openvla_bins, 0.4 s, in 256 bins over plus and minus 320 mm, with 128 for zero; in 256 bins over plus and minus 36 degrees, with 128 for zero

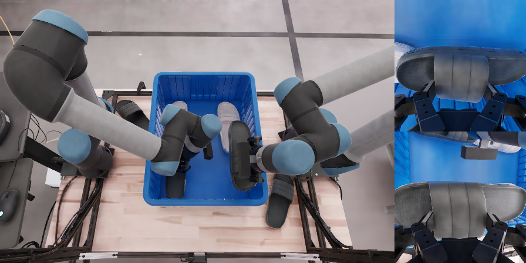R 169 94 793, -15 13 98, -2 -99 13, 72. L -84 123 987, -46 51 73, 11 85 -52, 67. Camera 1049, 0 -41 -91

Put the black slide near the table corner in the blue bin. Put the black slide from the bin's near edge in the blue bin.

128 128 128 128 128 127 127 128 128 128 128 128 128 128
